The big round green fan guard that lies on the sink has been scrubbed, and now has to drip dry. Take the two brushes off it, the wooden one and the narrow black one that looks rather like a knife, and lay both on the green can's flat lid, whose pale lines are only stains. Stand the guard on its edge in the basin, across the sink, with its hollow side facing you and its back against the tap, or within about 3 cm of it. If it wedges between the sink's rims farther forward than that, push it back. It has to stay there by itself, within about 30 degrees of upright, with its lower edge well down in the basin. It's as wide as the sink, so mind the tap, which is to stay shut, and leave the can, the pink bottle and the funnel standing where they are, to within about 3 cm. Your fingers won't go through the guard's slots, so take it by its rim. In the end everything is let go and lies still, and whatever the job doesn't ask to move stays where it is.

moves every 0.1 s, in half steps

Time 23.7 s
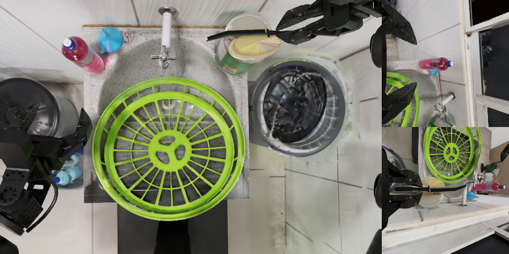C586 R559655316448585500495497600012e600607231 L434661276506558581599503490095e413647154

R506508561e459470549
R511508572
R501528551
R494552530
R497566516
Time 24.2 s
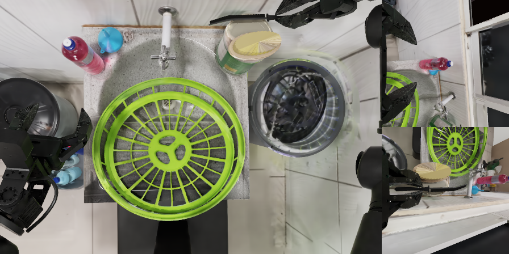C586 R561664328448585501496496600012e589603241 L434661276506558581599503490095e413647154

R497556508
R494544504
R495526502
R495514502
R497504503502500501514
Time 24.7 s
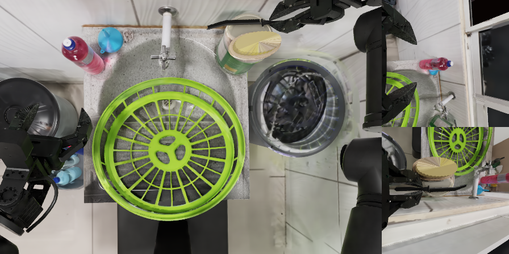C586 R561672328447585501496496600013e583603245 L434661276506558581599503490095e413647154

R499502502500500500508
R500502500500500500505
hold
hold
hold
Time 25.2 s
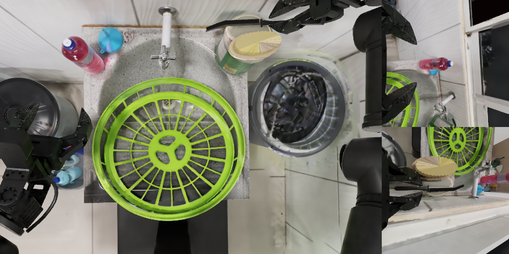C586 R561672329447585501496496600019e583602244 L434661276506558581599503490095e413647154

R504454499
R506406500
R505426504
R502472505
hold
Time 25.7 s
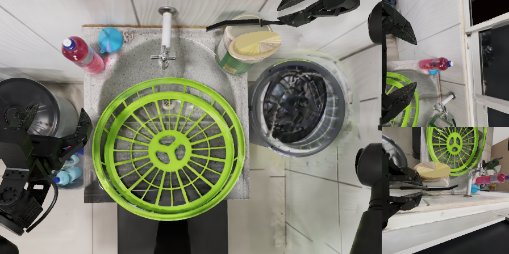C586 R562661329448585501496496600019e590601241 L434661276506558581599503490095e413648155

hold
R504492470494508498505 L500506487492500499494
R510484442488516498505 L502510475484498497494
R519486426486518497500 L499502478487496495495
R516496425487518495507 L497502478489496496492e460492522
R507500424487518495506 L487514470484496498494e449484512
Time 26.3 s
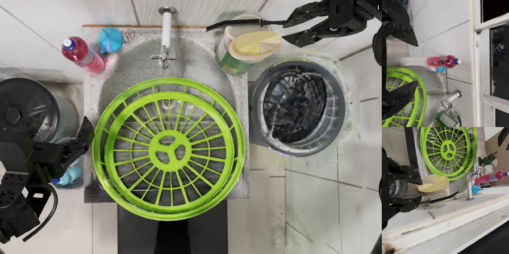C586 R564658314450586500512507599026e603605230 L436664268508568573600499491087e413649161

R505504425486516497500 L492518468484498498500
R502508427484520497500e546488453 L494516475482498498491
R498514427482526496500e540486459 L498514476480498497493e404448509
R501512449487516493500 L496512486485500499494e415450502
R496514452489514496505 L498514480485500499490
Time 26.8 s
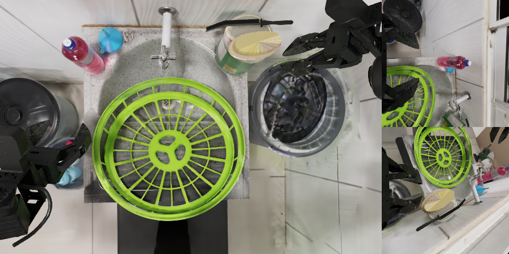C586 R563660298452587497530520593029e612604220 L435666262509578563600495493077e396640163

R491516440486520497505 L502512477482498498492
R492516444486518497500 L500512481485500499494e442452509
R492518444486518497500 L500510483486500497491e442448507
R488520437486520497500 L499514472482500498493
R489518441486518497500 L499512478485500499494
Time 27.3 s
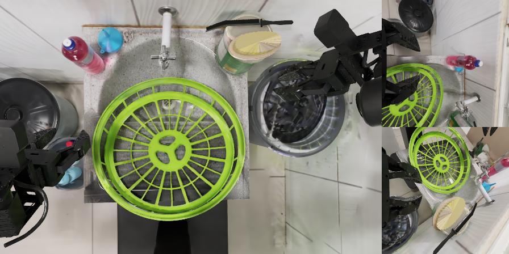C586 R561664283453588495548530583033e615605214 L436669257510585551599491495066e384630166

R489518441486518497505 L500512481485498499490e462456512
R486518436484520497505 L501512479484498498492e454444516
R487518440486518497500 L499514478484500498494
R486520442486518497500 L501516479484500497491
R485522435484522498500 L500516481482498498492e469454521
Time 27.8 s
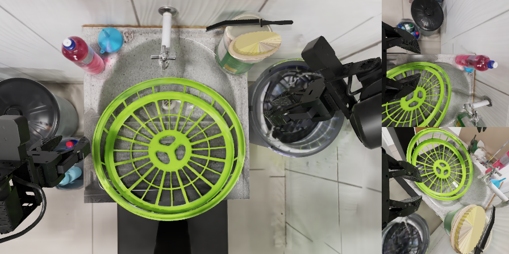C586 R557670269454588491560539570037e616607210 L437672252513591538599487497054e377621169

R496514444487522495500e529440489 L498512487485498499494e467446522
R495518437481530493505e524454487 L496514486485500499491
R491526429477536494505e514478484 L502520482480498497492
R490530437472540488500e505492498 L501524485474496495494e474444550
R491532448470540483500 L500524489470498494500e474440561
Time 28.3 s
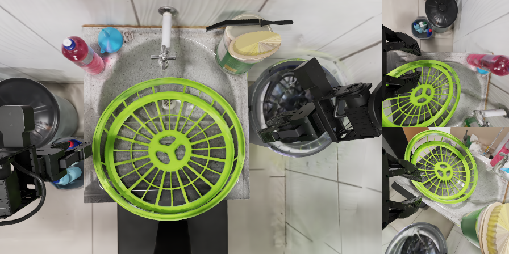C586 R555675257456589488574544551042e619601209 L438676247516597520599483502044e371610178

R493532459467538480500 L494526494469498498500
R495532471466538477500 L497526501472496496500
R500536481468536476500e489486532 L502528507472498495500
R500536489472530477500 L506530508470498494500e523528557
R498532495477524481500 L507530511470496494500e523522561
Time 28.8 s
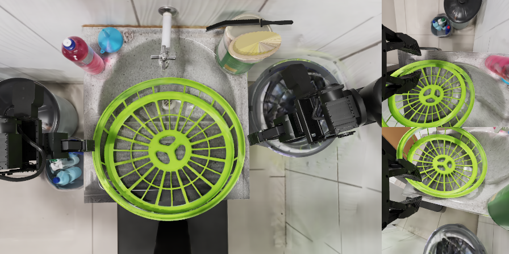C586 R554684251467591476591538515042e616600214 L438684245521597492598480509044e373613192

R492530497478522484500 L502530513470496496500
R494518498486512491500 L502518511482498496500
R494516498488512492500 L503516510487498495500e511500536
R494518500486516491500 L502518505482498496500e511496540
R495522496486514491500 L498520506482498498500
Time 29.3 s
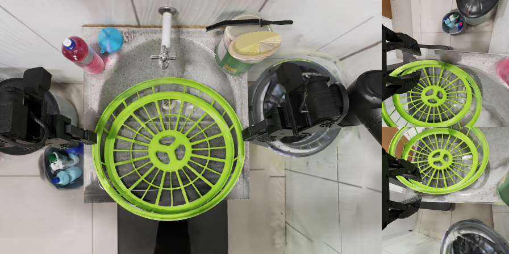C586 R552689250471590467595529497042e613602218 L439689247525593474596478516044e378616202

R496512499491506495500 L502510507490500499500
R496508501493506495500 L501510504492500499500
R496508501493508495500 L503510503490498499500e505486529
R496512499494508494500 L501512503488498498500e505482534
R496512499492508493500e493496513 L494510506489500500500
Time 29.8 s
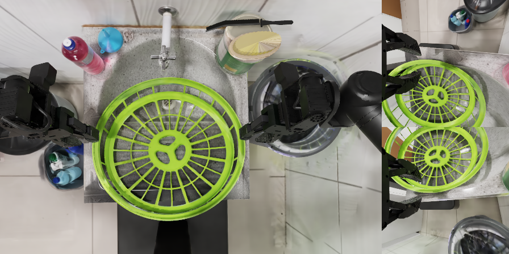C586 R552692249473589463596524488042e612603220 L439692247527590465596478519044e381616208

R494510498491508495500e491496514 L498512506490500499500
R497508503493506495500 L503510503492500497500
R499502504 L501506503e502486518
L499500502e496484511
L492498504
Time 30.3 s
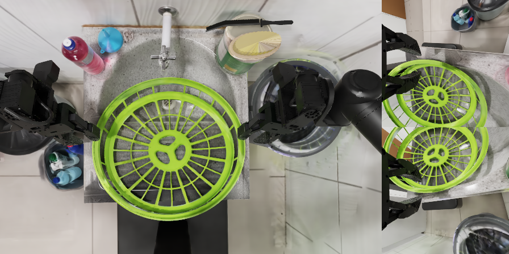C586 R551693249474588460596521483042e610603222 L440694248528588461596478519044e383615212

hold
hold
hold
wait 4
R492526487 L508524488
R484552473 L517550474
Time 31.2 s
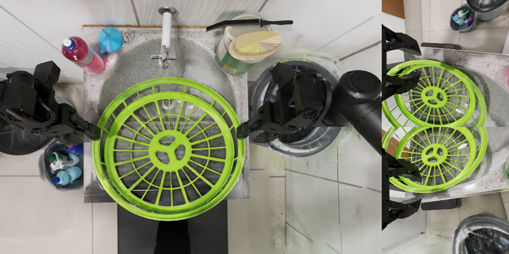C586 R551697248474588461596521483042e610604222 L440697247528588462596478519044e383616212

R486540472 L516538474
R486538472 L515536476e501498504
R482550473 L517546476e502500505
R485544471499500502494 L508540477499502504493
R488526479499500502494 L510524484497500501493
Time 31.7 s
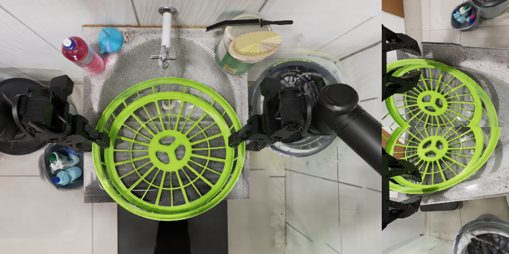C586 R547707242474588461596521483040e609609221 L444707241528588462596479519041e384618211

R494512492499500502460 L507512492498500499460
R497502497499500502462 L499506496499500502461
R498500499500500500473 L499502497500500500472
R497500497500500500483 L505498498501500498484
R497498497499500502483 L505500498501500498484
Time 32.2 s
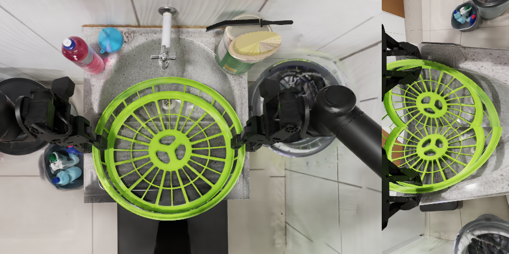C586 R547708242474588461596521483018e609609220 L443708241527588462596480520018e383618210

R497498497499500502483 L505500498500502500484
R495470477508500501490 L502468475507502498490
R492440455516500502490 L501438456515500499490
R495424441520498503490 L501426443520500498490
R498426440523498502490 L503430442524502498490
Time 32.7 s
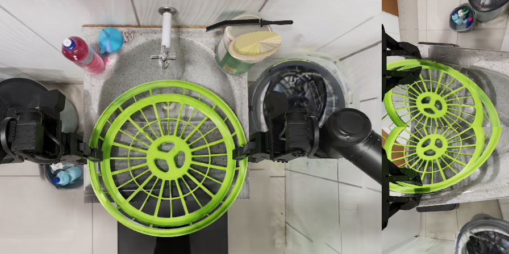C586 R547698234474592472596522485018e619600209 L443697233527592472596478518018e374607200

R496438437527498501490 L504440440529502497490
R498446438531498502490 L504446440532502499490
R500454458533498503490 L506454460534502499490
R499458478534500501490 L505460480534502501490
R497462497534500501490 L505464498534502501490
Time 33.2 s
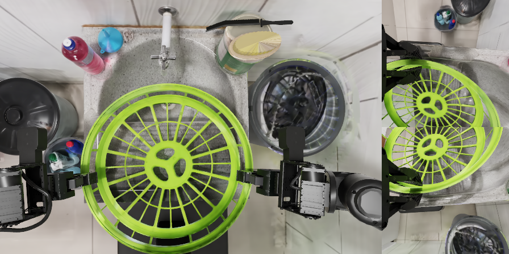C586 R547686227474597502596526494018e628584189 L443686226526596502596474510018e365583183

R496466505534500501490 L504466506534502499490
R497466509534500501490 L504466512534502499490
R497466509533500503490 L505466510532502500490
R497480501516500502490 L504480501517502500490
R496494492 L505494491
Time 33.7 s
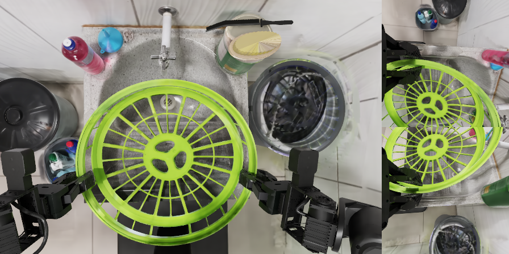C586 R547680230473593524596528500018e628575178 L443679229526593525596472503018e365570176

R496498499 L503498497
R497498501 L504498499
R497498501 L504498499
R497496501 L504498499
R497498501 L504498499
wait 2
R496486528516498502490 L503486527517500500490
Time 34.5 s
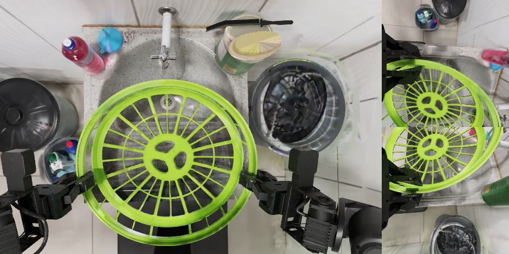C586 R547679231473593527596527501018e628575178 L443679230526592528596472502018e365570176

R497472556534498501490 L502474554532500500490
R497474558535500502490 L502476560534500499490
R497480556534502501490 L502482560534500499490
R497492558534500501490 L502492560534500499490
R496500560535500502490 L502500562534500499490
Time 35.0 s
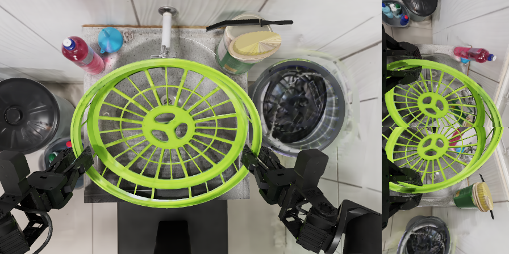C586 R547673249473578557596525510018e628576178 L443673248526578557596474492018e365573176

R496508554534500501490 L501508558534500499490
R495512549534500501490 L500512553534498499490
R493516544534500501490 L501516547534498499490
R494520540533500503490 L499518544534500499490
R494524536533498503490 L499522540534500499490
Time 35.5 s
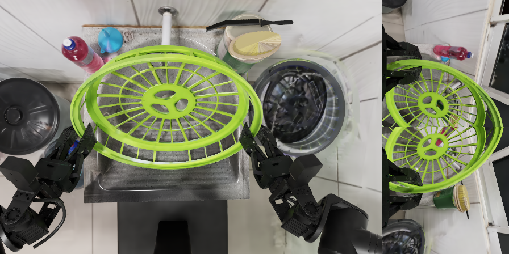C586 R547675263473554579596521518018e627590186 L443675262526554580596478483018e365589180

R492524535534498501490 L499524540534500499490
R491530531534498501490 L498528535534500501490
R492532529535498502490 L499528534535500502490
R492544529536498500490 L499542534536500500490
R492554529536498500490e447608513 L498554535536498500490
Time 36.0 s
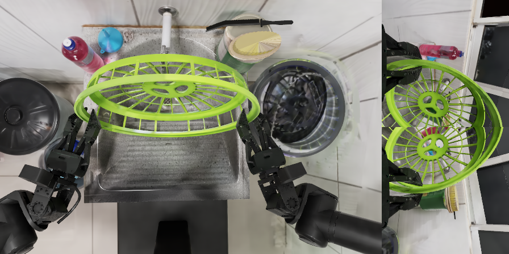C586 R547681274472524593596514525018e620610194 L443682272526525593596485477018e372611184

R491562525528500499490e442602503 L496562528529498502490
R493564513518500502490 L499558521521500501490e551584493
R492552506515498501490 L497546514516500502490e544564488
R490538503508498501490 L495536507508498501490
R492532499 L496530505
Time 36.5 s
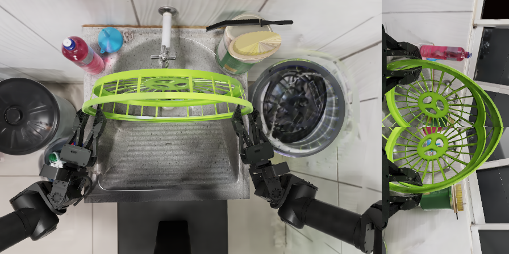C586 R547694277473511596596511526018e609628194 L443694276525512596596489476018e383629184

R492526497 L499522504504500501490
R492520497 L499518502
R492516497502498501490 L499514502
R492510497 L499510504
R492508497 L501508503
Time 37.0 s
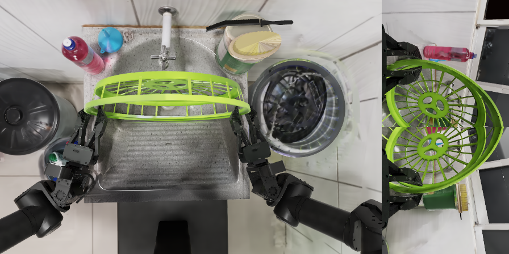C586 R547698278473510596596511526018e605632194 L443698276525511596596489476018e386633184

R494510498 L501508503
R495510496 L502506501
R495514496 L502510501
R496518494 L503514499
R496518494 L503514499
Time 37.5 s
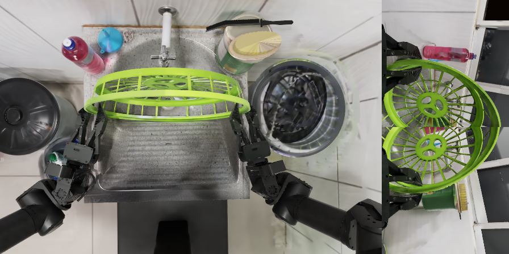C586 R547698279473508596596512526018e604633194 L443698277525509596596489476018e387634184

R494518492497498497523 L503512497499502502523
R494516492498498495523 L501512496497502501523
R496512492497500497519 L501510496497500501519
R507506498498502499508 L494504500499498502508
R507504498 L494504500
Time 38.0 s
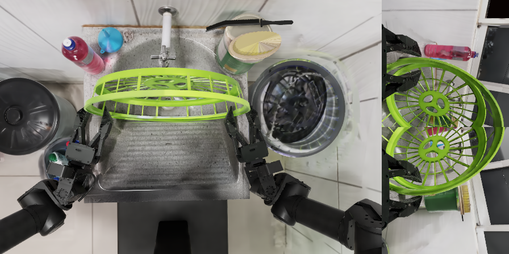C586 R545700278472510595596511527039e603633194 L444700276526510596596489475039e388635184

R504502499 L494502500
L496502501
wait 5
R508496471 L491494471
R516490442 L484490442
R515494444 L488494445
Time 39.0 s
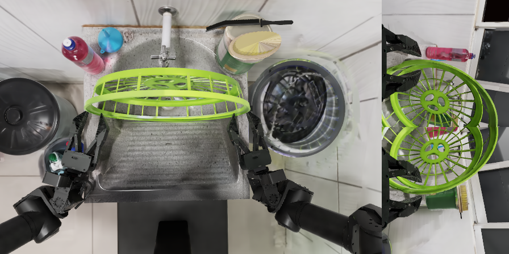C586 R548699271472510596596511527039e606631192 L441699270525510596596490475039e385632182

R517480446 L489480445
R517460440 L485458440
R519442445 L483440445
R515430457 L490428456
R509454480e529462476 L497454478
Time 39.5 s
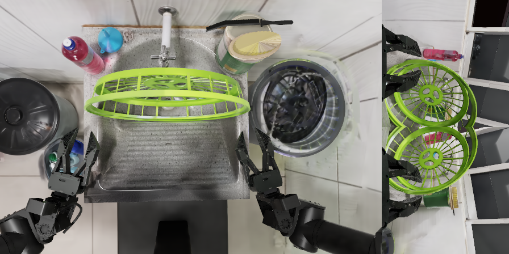C586 R551687259472510595596511527039e614622187 L438687257526510596596490475039e377622177

R506486496e510488484 L500486494
R503500497
hold
hold
hold
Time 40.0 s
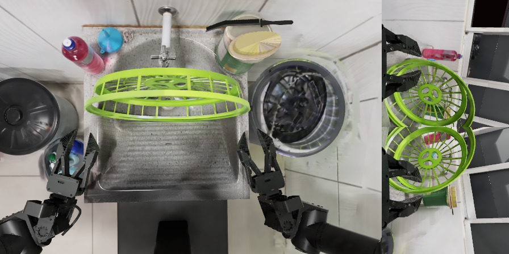C586 R551686258472510595596511527039e616621185 L438686257526510596596489475039e376621177

hold
hold
hold
hold
hold
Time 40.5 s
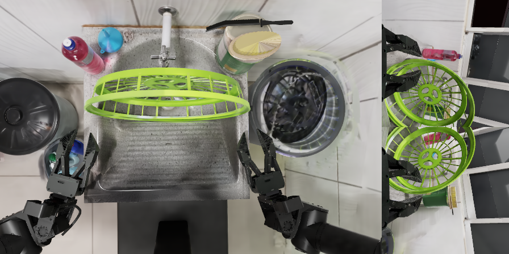C586 R551686258472510595596511527039e616621185 L438686257526510596596489475039e376621177

hold
hold
hold
hold
hold
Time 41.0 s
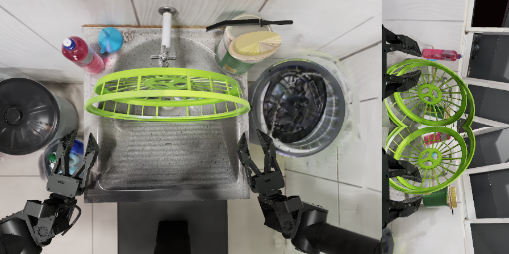C586 R551686258472510595596511527039e616621185 L438686257526510596596489475039e376621177

done
